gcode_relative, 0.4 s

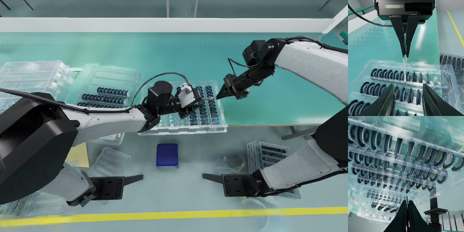R 351 -207 127, -1 52 -86, -95 -27 -15, 4. L 318 -108 140, 30 -92 -25, -95 -27 -13, 36. Camera 62 4 550, 42 -2 -91, -2 -100 1

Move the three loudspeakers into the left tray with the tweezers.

T1 G91 G1 X0.4 Y0.1 Z-0.6 A0.0 B0.0 C0.0 S0.0
T2 G91 G1 X0.2 Y-0.1 Z0.5 A0.0 B-0.1 C0.1 S35.5
